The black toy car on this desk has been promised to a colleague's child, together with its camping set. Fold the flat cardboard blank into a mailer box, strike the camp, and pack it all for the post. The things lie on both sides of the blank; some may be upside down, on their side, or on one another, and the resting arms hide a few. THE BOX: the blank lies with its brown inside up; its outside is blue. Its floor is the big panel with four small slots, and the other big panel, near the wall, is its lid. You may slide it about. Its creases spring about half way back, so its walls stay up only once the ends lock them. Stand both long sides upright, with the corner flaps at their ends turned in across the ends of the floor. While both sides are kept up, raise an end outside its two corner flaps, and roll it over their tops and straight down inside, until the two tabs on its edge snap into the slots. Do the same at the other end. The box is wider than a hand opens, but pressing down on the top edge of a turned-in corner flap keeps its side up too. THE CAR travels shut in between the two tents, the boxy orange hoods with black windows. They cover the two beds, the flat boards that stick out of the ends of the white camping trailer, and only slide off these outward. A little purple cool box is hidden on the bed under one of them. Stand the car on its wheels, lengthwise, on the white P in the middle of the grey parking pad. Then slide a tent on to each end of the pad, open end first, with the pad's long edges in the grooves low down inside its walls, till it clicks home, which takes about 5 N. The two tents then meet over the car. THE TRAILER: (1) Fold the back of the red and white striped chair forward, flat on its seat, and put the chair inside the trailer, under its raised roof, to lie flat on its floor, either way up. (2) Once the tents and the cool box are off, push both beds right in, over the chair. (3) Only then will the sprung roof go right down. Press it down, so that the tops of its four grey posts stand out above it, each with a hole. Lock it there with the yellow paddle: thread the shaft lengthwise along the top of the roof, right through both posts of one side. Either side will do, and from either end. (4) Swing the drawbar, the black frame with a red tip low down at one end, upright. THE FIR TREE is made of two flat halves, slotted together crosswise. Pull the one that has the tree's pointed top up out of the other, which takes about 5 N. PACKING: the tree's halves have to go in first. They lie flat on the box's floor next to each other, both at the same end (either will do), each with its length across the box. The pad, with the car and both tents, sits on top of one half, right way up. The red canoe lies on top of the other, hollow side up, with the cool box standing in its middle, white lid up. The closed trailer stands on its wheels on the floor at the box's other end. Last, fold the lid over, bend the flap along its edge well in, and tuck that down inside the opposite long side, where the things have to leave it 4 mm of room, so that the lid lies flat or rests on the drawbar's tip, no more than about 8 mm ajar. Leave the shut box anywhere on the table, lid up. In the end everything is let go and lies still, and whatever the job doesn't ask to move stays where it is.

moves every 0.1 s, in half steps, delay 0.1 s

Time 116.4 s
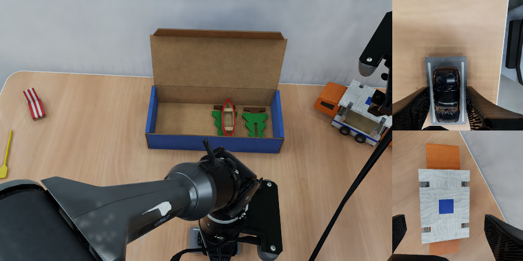C556 R588629360500595530557476578089 L510655299499600499495499400041

R493546515 L498446500
R497546512500498500500 L498446500
R499536510 L498452500
R501530510 L498456502
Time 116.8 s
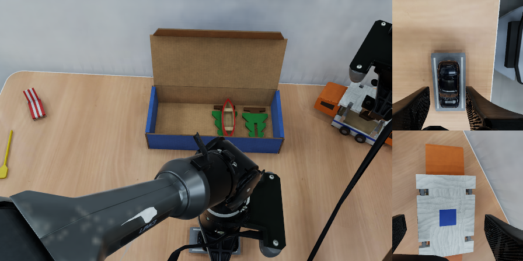C556 R586635362499596529556477579089 L509649299500600500495500400041

R501526508 L498462502
R501522508 L498468502
R500520506 L498470504
R500516504 L498478504
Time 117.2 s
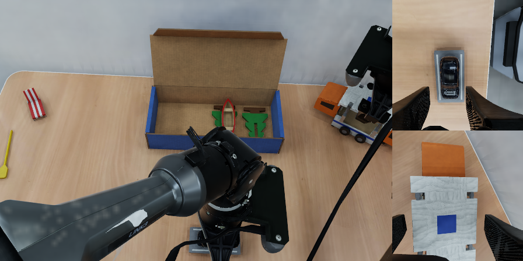C556 R586639363499596529557477579089 L509643299500600500495500400041

R502516504 L498484504
R500518504 L498488504
R500522506 L500490504
R500518504 L500490504
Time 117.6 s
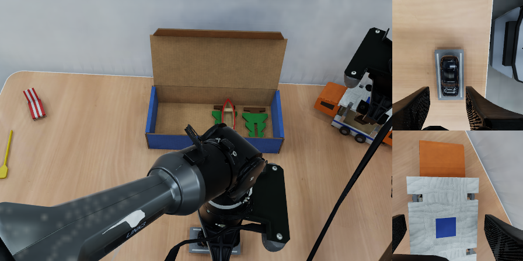C556 R586641364499596529557477579089 L509642299499600499495499400041

R502514502 L500492504
R502508502 L500496502
R502506502
R500506502
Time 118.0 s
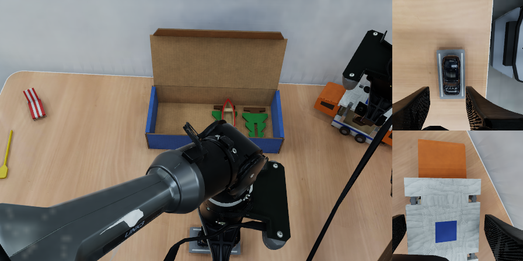C556 R586642364499596529557477579089 L509641299500600500495500400041

R502506500502500500460
R502506500500500500460
R500504500500500500460
R500502500500500500460
